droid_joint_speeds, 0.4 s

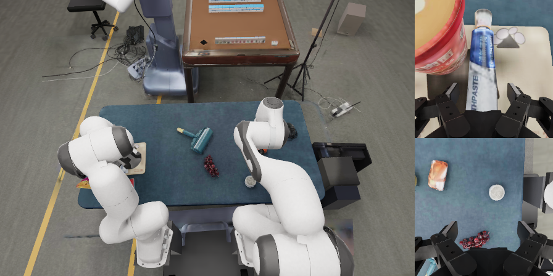R joints -1 -40 0 -154 1 112 45, 322 -254 306, -4 2 -100, -100 3 4, 85. L joints 17 20 7 -141 -117 169 88, 408 477 34, 44 4 -90, 10 -99 1, 70. Camera -154 -42 1238, 50 1 -86, -1 -100 -2

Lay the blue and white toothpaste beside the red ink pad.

[0.00, 0.00, 0.00, 0.00, 0.00, 0.00, 0.00, 0.00, 0.00, 0.00, 0.00, 0.00, 0.00, 0.00, 0.00, 0.23]
